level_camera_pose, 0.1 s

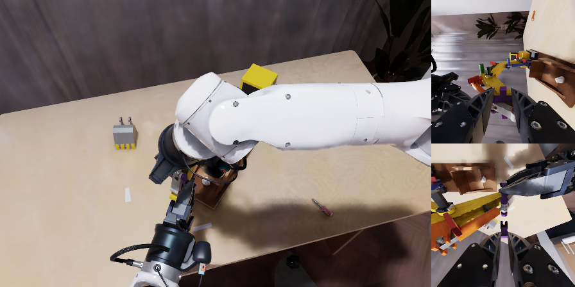R -101 554 327, -40 86 31, -54 5 -84, 11. L -54 633 292, 29 -5 96, 3 100 4, 29. Camera 819, 0 84 54, 100 0 0
R475638332460586531446505416011 L486658323529495596503600504029

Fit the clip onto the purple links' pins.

R475638332460586531446505416000 L487658324529495596503600505030
